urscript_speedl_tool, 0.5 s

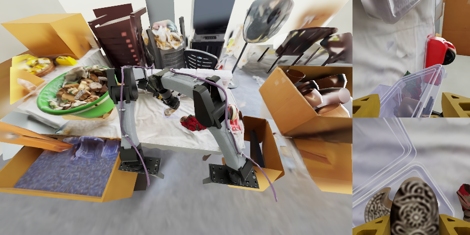R -40 473 434, 20 94 28, 81 0 -59, 33. L -88 461 539, 90 42 -5, 42 -91 -3, 48. Camera 569, -4 81 58, 100 5 0

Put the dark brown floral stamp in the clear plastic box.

speedl(in_tool([-0.008, -0.009, -0.003, 0.00, 0.00, 0.00]), a=5) # right
rq_move(193) # right
speedl(in_tool([0.000, 0.000, 0.000, 0.00, 0.00, 0.00]), a=5) # left
rq_move(122) # left
